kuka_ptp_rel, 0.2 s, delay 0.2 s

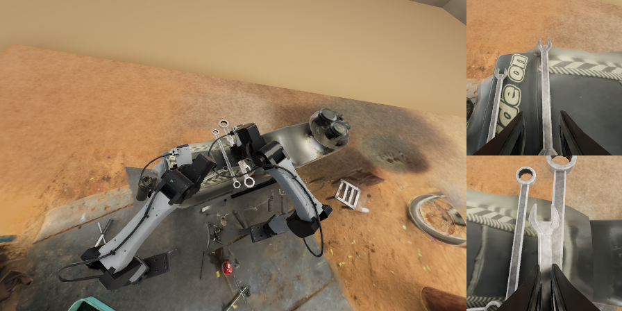R joints 23 90 105 -69 7 9, 360 -178 63, 58 12 -80, 20 -98 0, 13. L joints -53 105 115 -73 -40 -49, 337 48 49, 72 11 -68, 13 -99 -3, 35. Camera 58 -3 643, 41 -23 -88, -26 -96 13

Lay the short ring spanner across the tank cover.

R: GRIP(0.0)
L: PTP_REL {A1 0.98, A2 -6.29, A3 -8.33, A4 8.49, A5 9.18, A6 13.81}
L: GRIP(35.5)
